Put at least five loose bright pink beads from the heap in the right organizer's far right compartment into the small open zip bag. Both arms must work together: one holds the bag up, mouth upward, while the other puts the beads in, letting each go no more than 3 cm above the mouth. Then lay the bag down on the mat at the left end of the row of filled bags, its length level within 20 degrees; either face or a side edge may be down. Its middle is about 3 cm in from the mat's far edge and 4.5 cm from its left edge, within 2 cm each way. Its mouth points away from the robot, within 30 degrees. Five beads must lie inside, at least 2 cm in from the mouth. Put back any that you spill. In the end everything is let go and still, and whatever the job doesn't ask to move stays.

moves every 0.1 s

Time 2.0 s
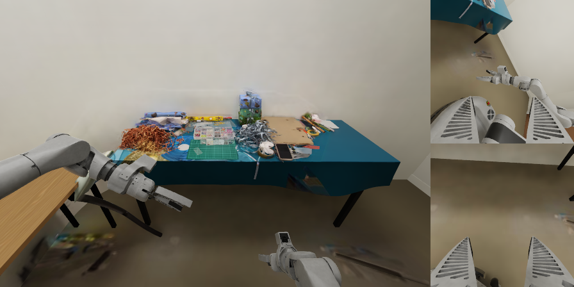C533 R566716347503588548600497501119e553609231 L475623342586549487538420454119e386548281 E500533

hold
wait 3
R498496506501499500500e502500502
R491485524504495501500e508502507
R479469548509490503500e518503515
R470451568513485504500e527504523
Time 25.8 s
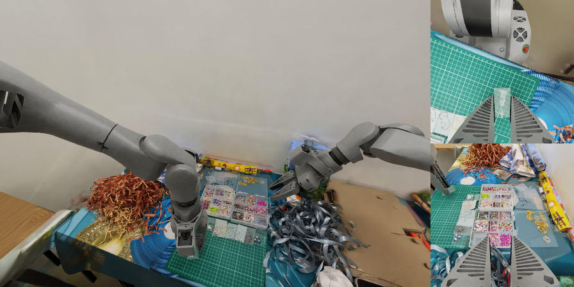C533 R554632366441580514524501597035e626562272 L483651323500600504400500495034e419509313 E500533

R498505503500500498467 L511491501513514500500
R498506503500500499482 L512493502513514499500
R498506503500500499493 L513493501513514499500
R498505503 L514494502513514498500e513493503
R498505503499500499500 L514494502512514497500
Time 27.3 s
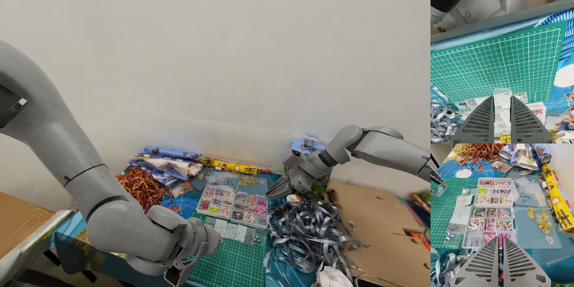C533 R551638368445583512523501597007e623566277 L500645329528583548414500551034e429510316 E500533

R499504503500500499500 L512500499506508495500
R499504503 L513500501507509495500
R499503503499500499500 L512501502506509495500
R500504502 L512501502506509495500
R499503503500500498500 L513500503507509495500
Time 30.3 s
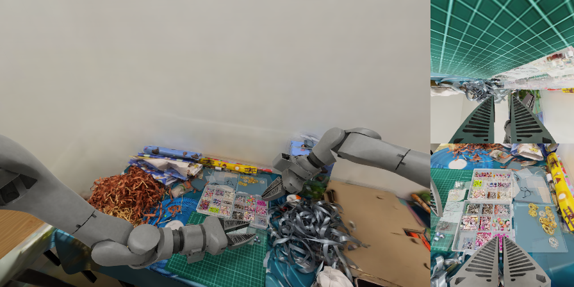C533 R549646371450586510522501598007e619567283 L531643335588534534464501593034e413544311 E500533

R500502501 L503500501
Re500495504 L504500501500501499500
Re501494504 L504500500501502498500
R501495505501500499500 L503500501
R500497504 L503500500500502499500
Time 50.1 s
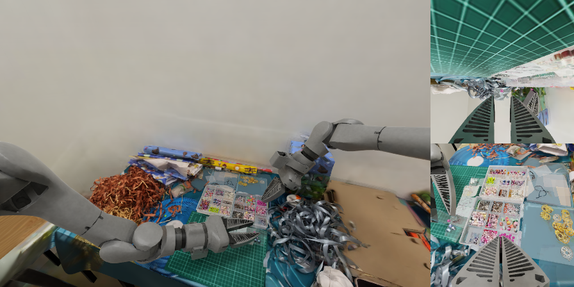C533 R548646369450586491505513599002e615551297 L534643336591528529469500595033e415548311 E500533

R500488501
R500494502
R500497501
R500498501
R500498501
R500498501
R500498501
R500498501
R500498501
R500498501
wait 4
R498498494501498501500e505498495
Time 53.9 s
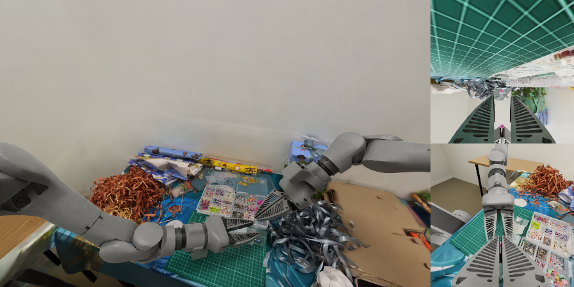C533 R533628336428567481474500597004e628546278 L534643336591528529469500595033e415548311 E500533

R500500500500500500506
hold
hold
hold
hold
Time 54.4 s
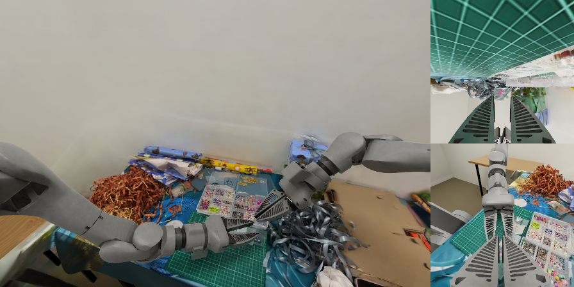C533 R533628336428567481474500597007e628546278 L534643336591528529469500595033e415548311 E500533

hold
hold
hold
hold
R501505511499505500500e499501501
R506516538499515499500e498502505
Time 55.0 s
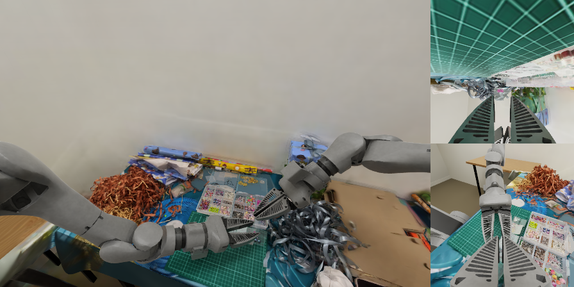C533 R533629340427567485480500598007e628546278 L534643336591528529469500595033e415548311 E500533

R517533566499526497500e495504509
R531543579499532495500e494506511
R540544572499529494500e494506511
R533533548500520494500e495504508
R516515520500508497500e498502504
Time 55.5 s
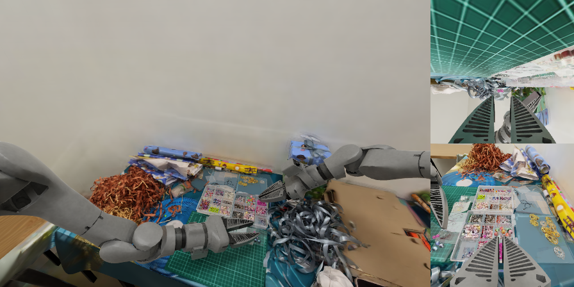C533 R546646371432572515522500597007e626548282 L534643336591528529469500595033e415548311 E500533

R504504504
hold
hold
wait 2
R500500501
R500502501
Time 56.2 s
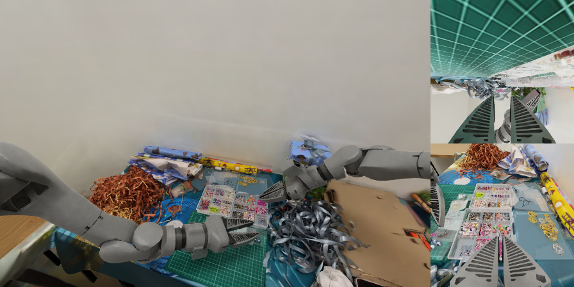C533 R547647371432572515523501597007e625548283 L534643336591528529469500595033e415548311 E500533

R500503501
R500502501
R500502501
hold
R500502501
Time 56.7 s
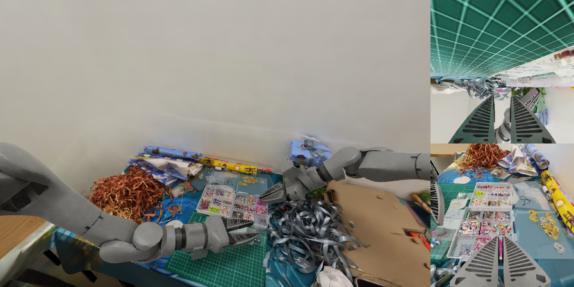C533 R547648371432572515523501597007e625549283 L534643336591528529469500595033e415548311 E500533

R500502501
R500502501
R500502502
R500502502
R500502501
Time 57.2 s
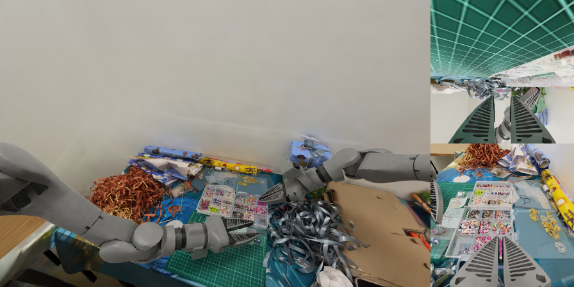C533 R547649371432572515523501597007e625550284 L534643336591528529469500595033e415548311 E500533

R500502501
R500502501
hold
hold
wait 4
R500501502
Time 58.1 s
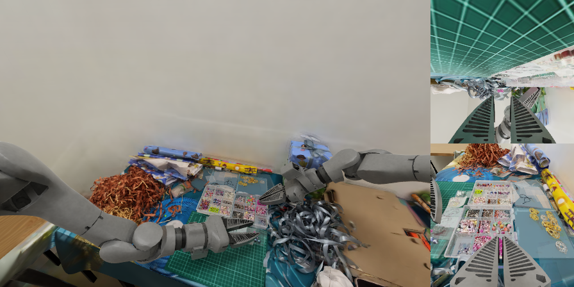C533 R547650371432572515523501597007e624550284 L534643336591528529469500595033e415548311 E500533

R500502503
R499502502
R499502500
R500502500
R500502500
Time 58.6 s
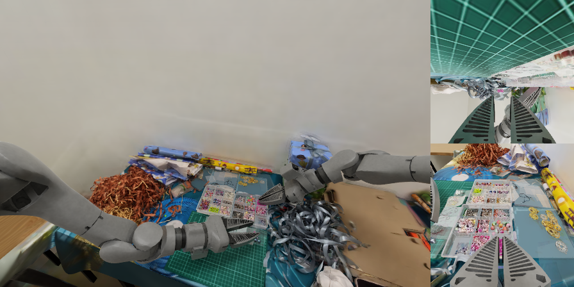C533 R547651372432572515523501597007e624551284 L534643336591528529469500595033e415548311 E500533

R500502500500500500495
R500501500500500500495
hold
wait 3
R501498500
R501496500
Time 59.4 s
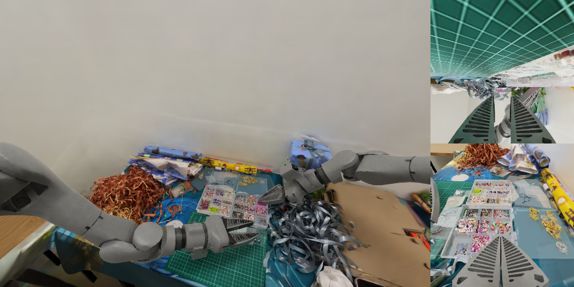C533 R546651372432572515523501597000e624551284 L534643336591528529469500595033e415548311 E500533

R501490500
R501485501
R500482502
R500482502
R501482502
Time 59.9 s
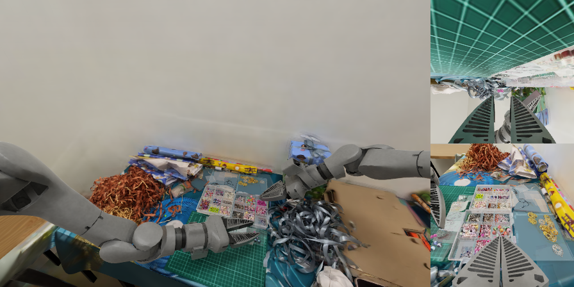C533 R546645371432572515523501597000e625548283 L534643336591528529469500595033e415548311 E500533

R501488502
R501494502
R501498501
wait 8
R500501500501495497509
R500503500501491494509
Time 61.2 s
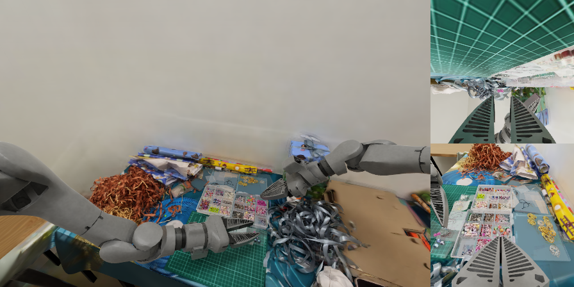C533 R547644371434574513519500598003e625547284 L534643336591528529469500595033e415548311 E500533

R499502502501491494508
R498501502502491495500
R498501502502491496500
R498501502501491496500
R498501501501493497500
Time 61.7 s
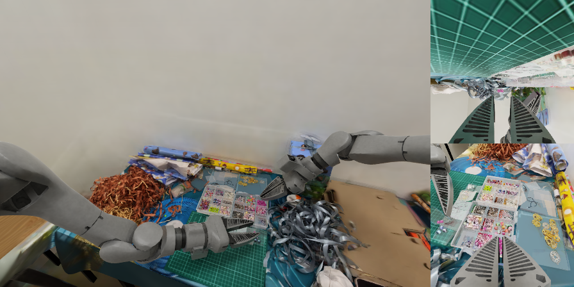C533 R548645371439579505504497600006e621546290 L534643336591528529469500595033e415548311 E500533

R497500502502493497500
R498501501502492496500
R498501501501491495500
R498501501501493496500
R498501501502493497500
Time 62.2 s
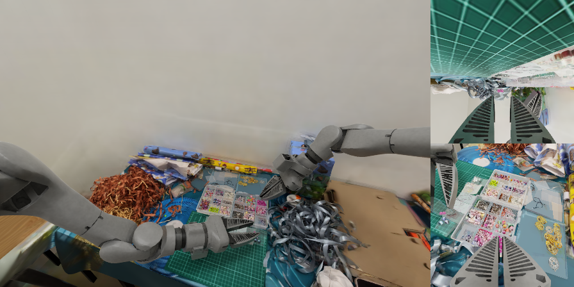C533 R548646372445584499491495600006e618545295 L534643336591528529469500595033e415548311 E500533

R498502500501491496500
R498502500501491495500
R498501501501492496500
R498500501501496499500
hold
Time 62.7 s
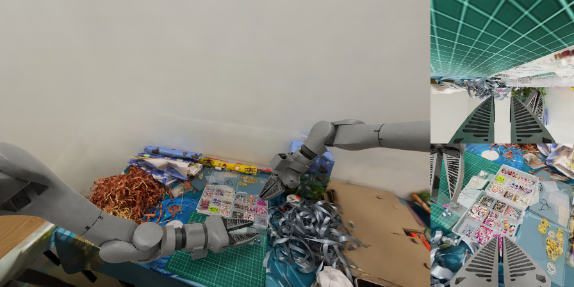C533 R548647372450587495481495598006e615545299 L534643336591528529469500595033e415548311 E500533

R499501499
R499501499
R499501499
R499501499
R499501499
R499501499
hold
hold
R500502499
R500502499
R500501499
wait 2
R500503498
R500505498
R500506498
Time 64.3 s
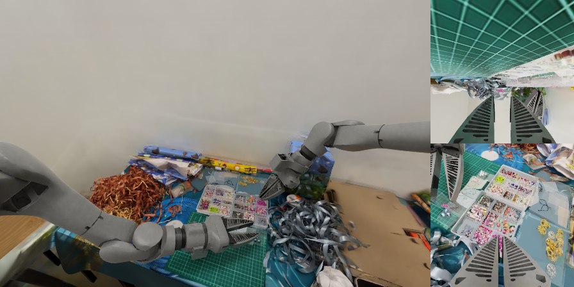C533 R547647372450586495481494598006e615545299 L534643336591528529469500595033e415548311 E500533

R501505499
R501505499
R501505499
R500504499
R500504499
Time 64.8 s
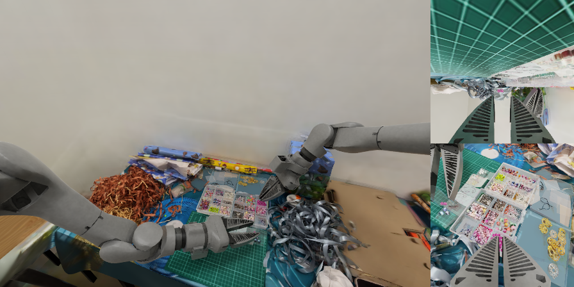C533 R548649372450586495481494598006e614546299 L534643336591528529469500595033e415548311 E500533

R500504499
R500504499
R500504499
R500504499
R500504499
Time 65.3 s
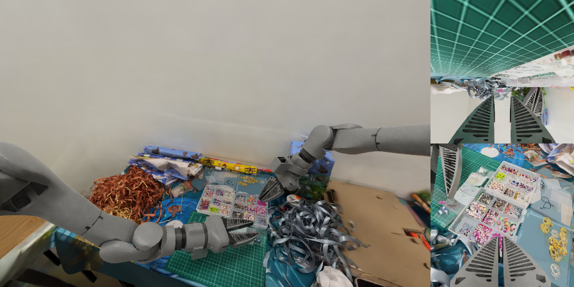C533 R548650372450586495481494598006e614547299 L534643336591528529469500595033e415548311 E500533

R500504499
R500504499
R500504499
R500502499
hold
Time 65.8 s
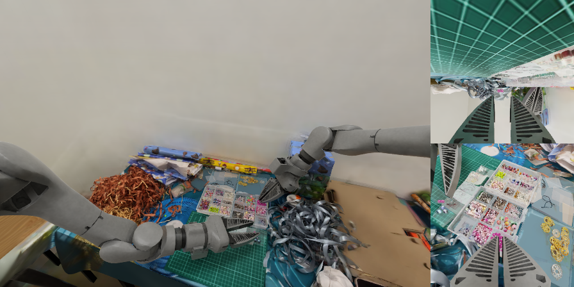C533 R548651372450586495480494598006e614547299 L534643336591528529469500595033e415548311 E500533

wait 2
R500502499
R500503499
R500504500
R500504500
R500503500
hold
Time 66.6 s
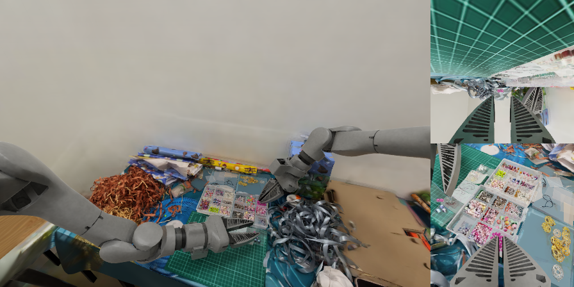C533 R548652372450586495480494598007e613548300 L534643336591528529469500595033e415548311 E500533

hold
hold
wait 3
R500502499500500499495
R500502499500500499495
R501501500500500500495
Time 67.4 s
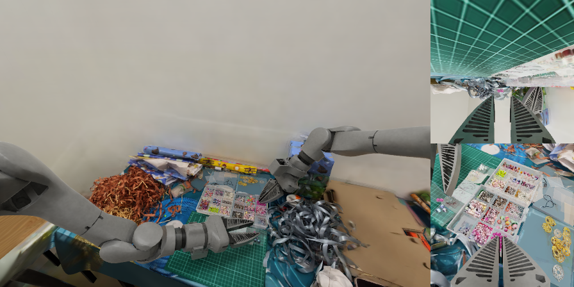C533 R547652372450587495480494598004e613548300 L534643336591528529469500595033e415548311 E500533

hold
hold
R501500500
R501497500
R501492500
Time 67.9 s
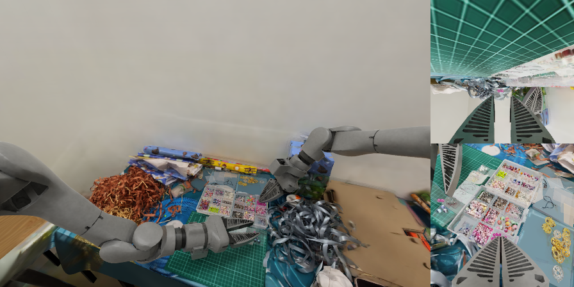C533 R547652372450586495479494598000e614547300 L534643336591528529469500595033e415548311 E500533

R501486500
R502484501
R502483502
R502483502499501500505
R501489502
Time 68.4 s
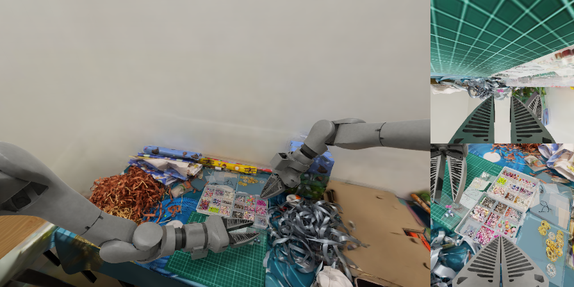C533 R548645371450586494479494598000e615544299 L534643336591528529469500595033e415548311 E500533

R500495502
R500498502
R500498502
R500498502
R500498502
R500498502
R501499502
R501499501
hold
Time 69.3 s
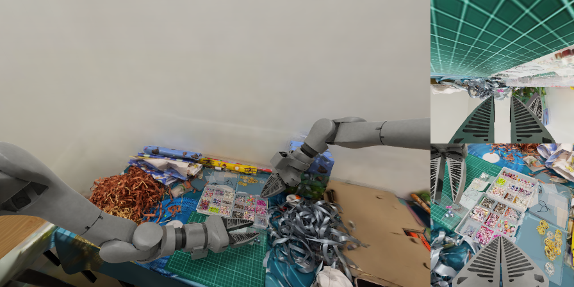C533 R548644372450586494480495598000e615544298 L534643336591528529469500595033e415548311 E500533

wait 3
R499500500499508500514
R499501500497516500508
R502503499496520500500
R502503499496520500500
R502503498496520500500
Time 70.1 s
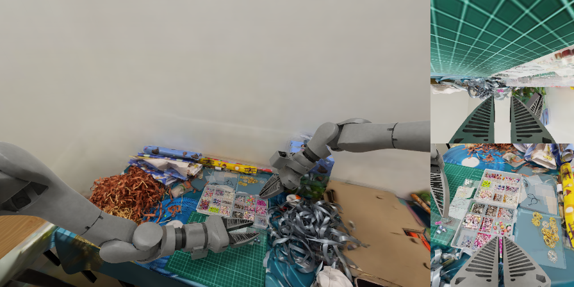C533 R547644372449586505509500600006e620542293 L534643336591528529469500595033e415548311 E500533

R503503498496520500500
R503503498496519500500
R503503498496519500500
R502502499497520500500
R502502499497520500500
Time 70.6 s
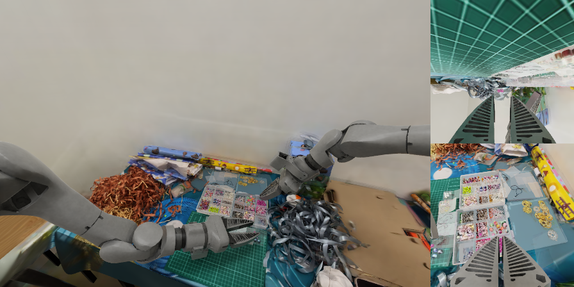C533 R547645372452586517543506590006e624541288 L534643336591528529469500595033e415548311 E500533

R501503498496519500500
R501503498496519500500
R502505497496519499500
R502505497496519499500
R501505497496519500500
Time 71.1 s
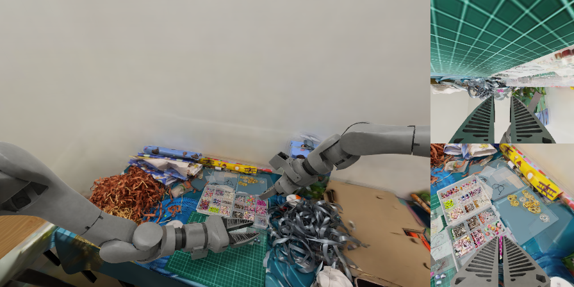C533 R547645372460587527571511569006e625542286 L534643336591528529469500595033e415548311 E500533

R501505496496519500500
R502506496496519500500
R501505497496519500500
R500503500498511501500
R499502501
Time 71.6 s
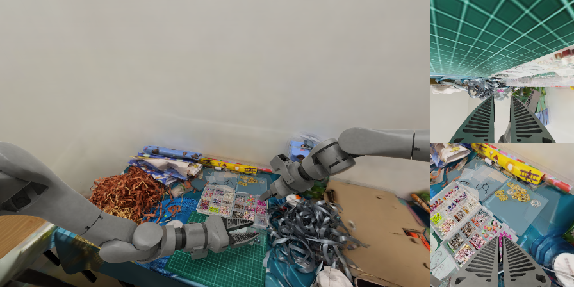C533 R548647371467589532587515547006e625543285 L534643336591528529469500595033e415548311 E500533

hold
hold
hold
hold
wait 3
R501502501
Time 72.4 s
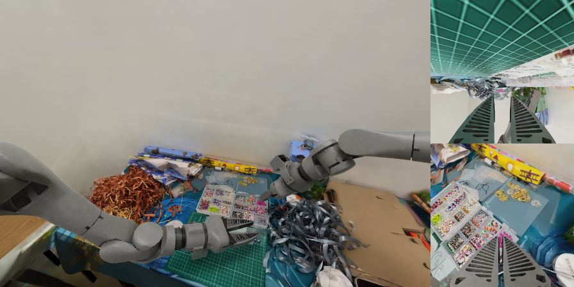C533 R548647371467589532587515547006e625543285 L534643336591528529469500595033e415548311 E500533

R501503501
R500504501
R500504500
R499504500
R499504499
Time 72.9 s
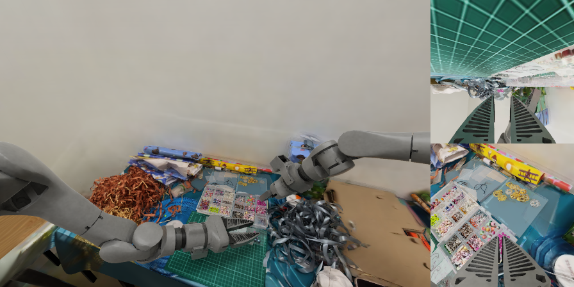C533 R548648372467589532587515547006e625544285 L534643336591528529469500595033e415548311 E500533

R499504499
R500504499
R500505498
R500505498
R499505498
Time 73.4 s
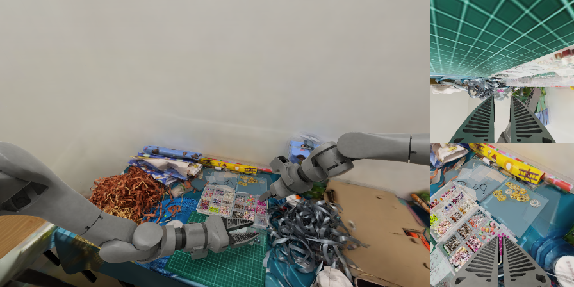C533 R548649373467588533587515547006e625544285 L534643336591528529469500595033e415548311 E500533

R500505497
R500506497
R500506497
R500506498
R500505498
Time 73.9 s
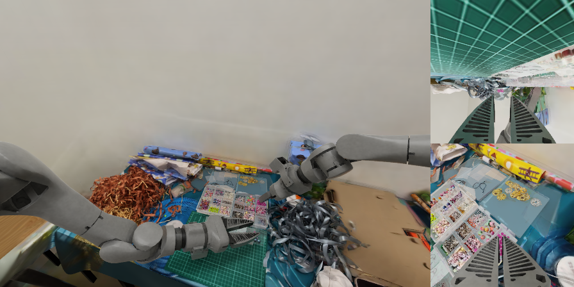C533 R548651373467588533587515547006e625544286 L534643336591528529469500595033e415548311 E500533

R500504497
R500503497
R500502497e499496503
R500502497e499496503
hold
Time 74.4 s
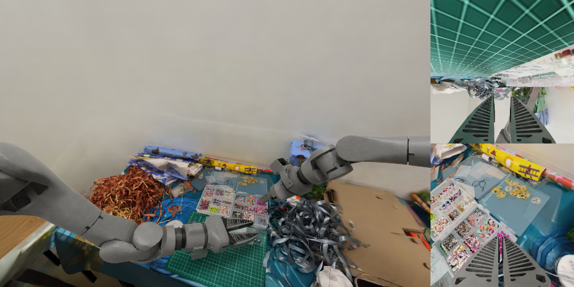C533 R548651372467589533587515547006e625544286 L534643336591528529469500595033e415548311 E500533

hold
R499501499
hold
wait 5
R500501499
R500502498
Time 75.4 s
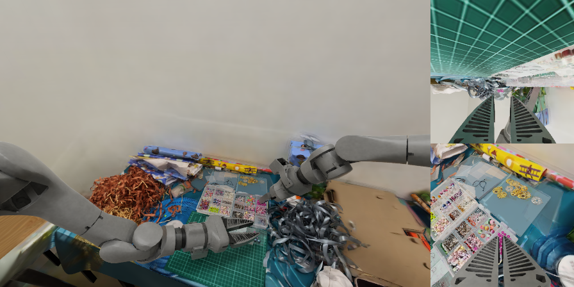C533 R548651372467589532587515547006e625543286 L534643336591528529469500595033e415548311 E500533

R500502499
R499502500
R500503500
R500504499
R500504499
R500503499
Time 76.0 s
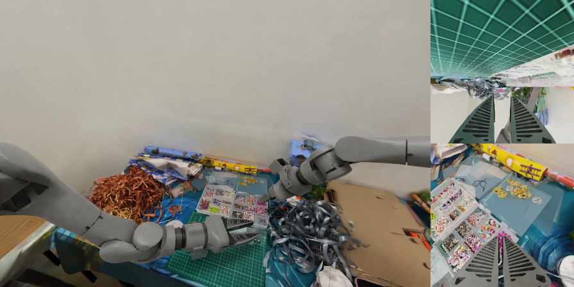C533 R548652372467589532587515547006e625544286 L534643336591528529469500595033e415548311 E500533

R501502499
R500502499
R500502499
R501502499
R501502499
R500502499
R500502499
R500502499
R501502499
R501502499
R500502499
R501502499
R501501499
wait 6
R500502498
R500501498
hold
hold
hold
R501501500
R501502500
hold
hold
R501501500500500499495
R501501500500500499495
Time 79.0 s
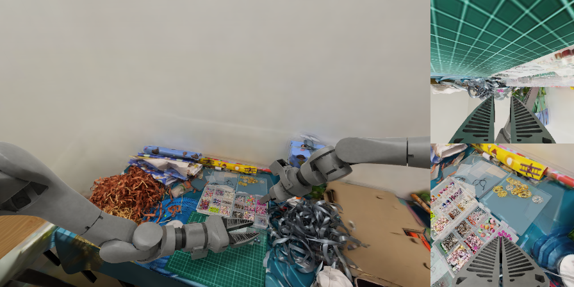C533 R548652371467589532587515547001e625544286 L534643336591528529469500595033e415548311 E500533

hold
hold
hold
R500498500499500500505
R500496500
R500490500
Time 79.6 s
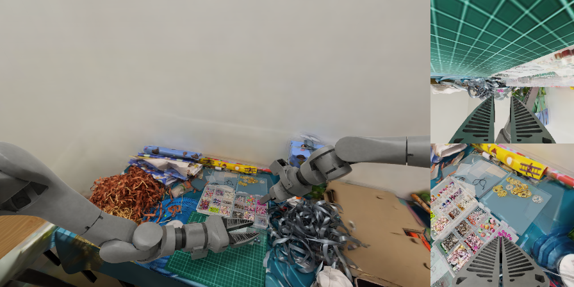C533 R548652371467589532587515547001e625543286 L534643336591528529469500595033e415548311 E500533

R500485500
R499481502
R499480504
R498480504
R498486504
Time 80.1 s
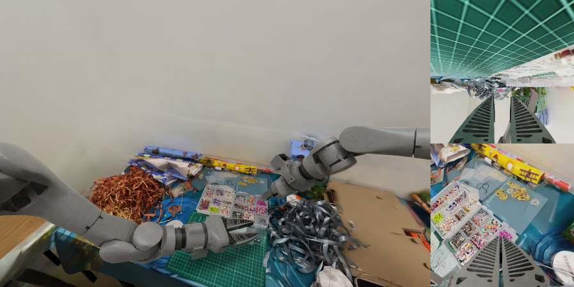C533 R548646370468589531587515547001e625541285 L534643336591528529469500595033e415548311 E500533

R499492504
R499495503
R499495503
R499495503
R498496503
R498496503
R499497501
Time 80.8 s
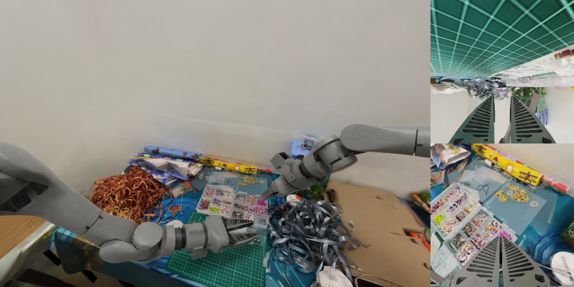C533 R548645371467589531587515547001e625541285 L534643336591528529469500595033e415548311 E500533

R499497501
R498497501
R498498502
R499498502
R499498502
R499498502
R499498502
R499498502
R499498501
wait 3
R497496496502496501500
R495492491503492502500
R496491489503490502500
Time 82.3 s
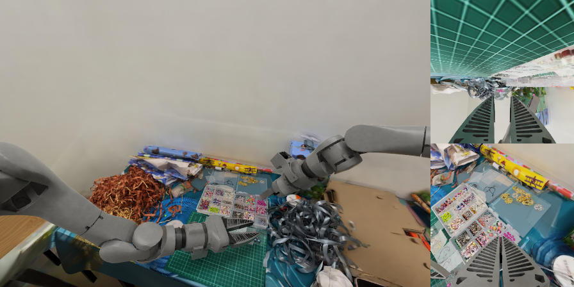C533 R546642369463588531583515554001e627541283 L534643336591528529469500595033e415548311 E500533

R498493491502492502500
R498494491502493502500
R497493489502491502500
R496493487502490502500
R498496491502493501500
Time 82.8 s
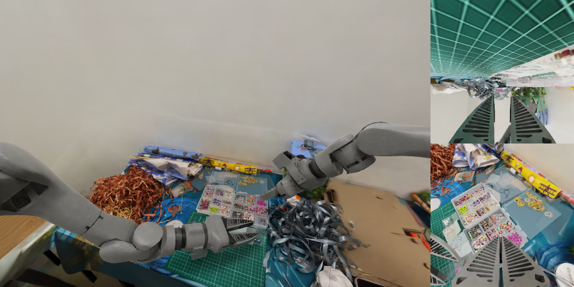C533 R544638365456585529573515567001e629540278 L534643336591528529469500595033e415548311 E500533

R498496490502493502500
R496495488502491502500
R495493488503490503500e504496490
R496495493502493502500
R495489499504493502500
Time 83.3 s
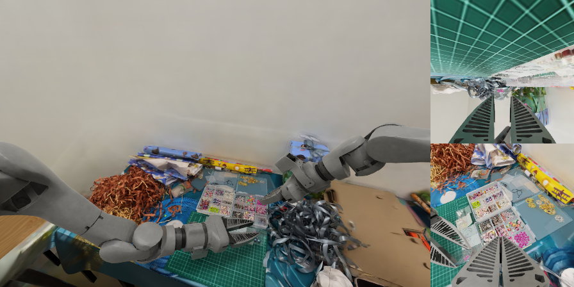C533 R543635359449583525562515577001e631540273 L534643336591528529469500595033e415548311 E500533

R494491493504490503500
R493493487503489503500
R496496492502494502500
R496497492502493502500
R495496489503490503500
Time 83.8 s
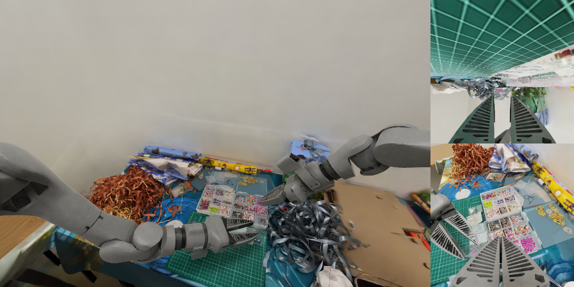C533 R541632355443580520548513587001e631540270 L534643336591528529469500595033e415548311 E500533

R494495488503489503500
R494496487503489503500
R494497486503488503500
R494498486502489503500e501497497
R494499487502490503500e500496498
